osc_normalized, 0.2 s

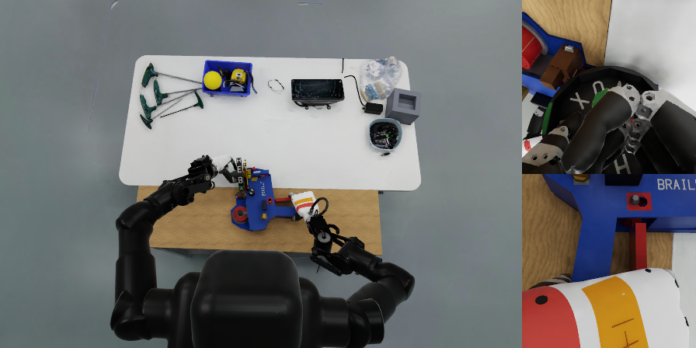R 345 -135 24, -1 50 -87, 99 14 7, 77, tips -41 107 188, -38 197 199, -46 125 145, -65 132 133, -87 137 128. L 453 79 71, -17 -67 -72, 93 13 -34, 48, tips 35 98 196, 38 178 208, 41 119 149, 61 124 139, 84 127 136. Camera 79 -25 1306, 29 1 -96, 4 -100 0

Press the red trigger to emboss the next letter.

[-0.027, 0.004, 0.004, 0.001, -0.006, 0.008, -0.10, 0.000, 0.038, -0.004, -0.013, -0.038, 0.012, 0.000, 0.000, 0.000, 0.000, 0.000, 0.000, 0.000, 0.000, 0.000, 0.000, 0.000, 0.000, 0.000, 0.000, 0.000, -0.08, 0.000, 0.000, 0.000, 0.000, 0.000, 0.000, 0.000, 0.000, 0.000, 0.000, 0.000, 0.000, 0.000, 0.000, 0.000]
